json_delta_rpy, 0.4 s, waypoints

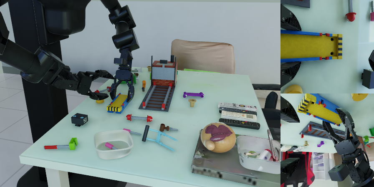R 204 -87 147, 62 72 -33, 32 15 94, 80. L 203 50 22, 1 -50 -87, -100 -4 1, 68. Camera 648 -1114 556, -26 89 -37, 96 28 0

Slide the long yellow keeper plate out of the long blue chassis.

{"right": {"position": {"x": 0.1, "y": 0.8, "z": -25.7}, "rotation": {"roll": -9.5, "pitch": 22.2, "yaw": -10.2}}, "left": {"position": {"x": -0.1, "y": 0.2, "z": 0.0}, "grip": 0.26}}
